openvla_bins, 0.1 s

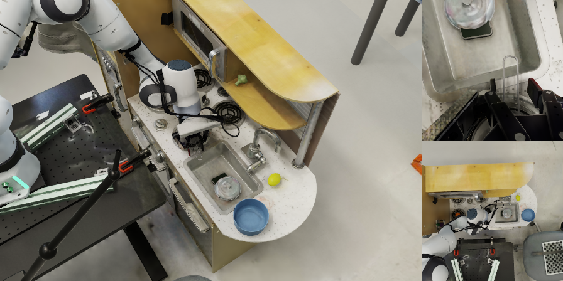R -55 33 1489, 12 76 64, -93 30 -19, 46. Camera 1363, 0 -54 -84

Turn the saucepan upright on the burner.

127 130 124 137 134 139 132
